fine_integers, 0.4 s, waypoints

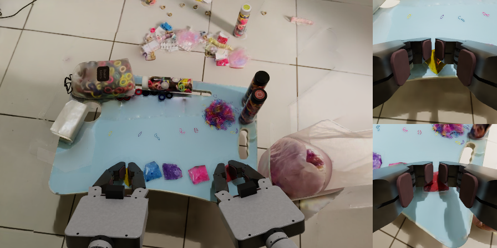R 487 -203 22, 69 16 -70, 22 -97 0, 22. L 494 76 20, 72 -7 -69, -9 -100 0, 20. Base. Camera 276 -35 884, 37 -6 -93, -4 -100 5
48683,-20292,2201,-28058,-3177,-11727,2227,49400,7579,1961,28523,-1272,12189,2014,0,0,0

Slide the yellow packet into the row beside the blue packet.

44994,-23287,2221,-28345,-2302,-11839,2252,49381,7581,1953,28527,-1280,12187,2003,-8,-3,6
